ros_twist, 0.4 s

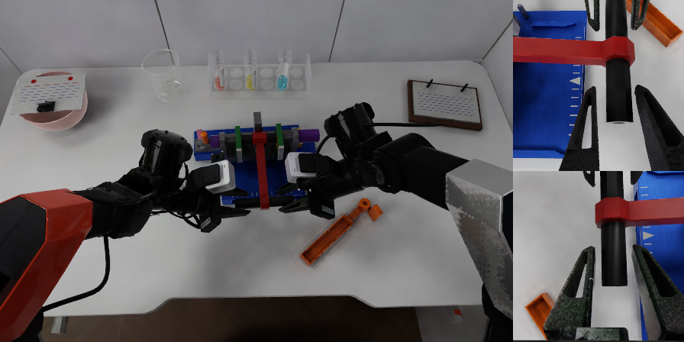R 318 -37 93, -4 75 -66, 100 7 1, 27. L 313 39 88, 7 -87 -49, -100 -8 0, 28. Camera 68 17 696, 46 -1 -89, -1 -100 0

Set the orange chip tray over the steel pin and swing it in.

right_twist: {linear: {x: 0.002, y: -0.020, z: 0.020}, angular: {x: -0.01, y: 0.01, z: -0.01}}
right_gripper: {position: 0.027}
left_twist: {linear: {x: -0.003, y: 0.022, z: 0.011}, angular: {x: 0.00, y: 0.00, z: 0.00}}
left_gripper: {position: 0.027}
